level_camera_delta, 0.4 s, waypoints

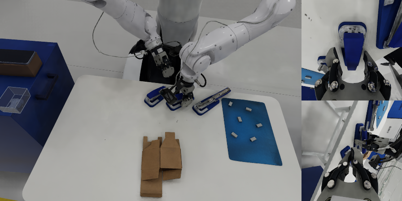R 104 667 638, 46 62 -63, 36 -78 -51, 0. L 160 714 531, -7 100 -4, -52 0 85, 67. Camera 729, 2 81 59, 100 -3 0

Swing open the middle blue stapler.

R502493500 L501473501500500500499
